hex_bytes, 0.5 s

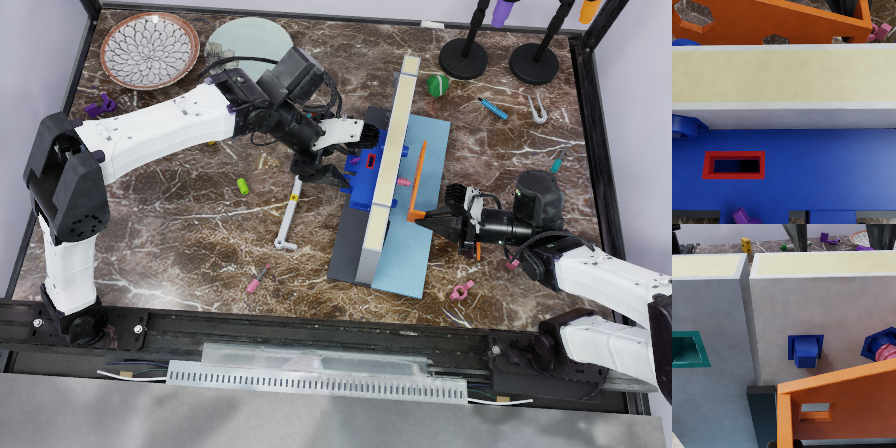R 163 793 342, -94 26 22, 23 0 97, 5. L 32 762 422, 69 71 -14, -21 0 -98, 59. Camera 926, 2 92 39, 100 -2 0

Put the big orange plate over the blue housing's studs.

83381785A7E3801802FFF8008008008008008007E4
